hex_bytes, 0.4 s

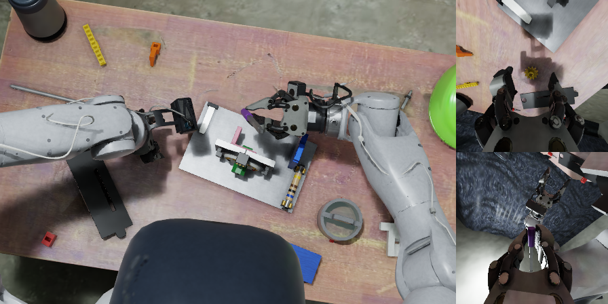R 42 1081 246, -99 7 9, -5 45 -89, 14. L -156 1200 214, 21 97 10, 24 4 -97, 66. Camera 1303, 0 99 15, 100 0 0

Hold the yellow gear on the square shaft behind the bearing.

800800800800800800FFF6BD7D790E7C367871F72E
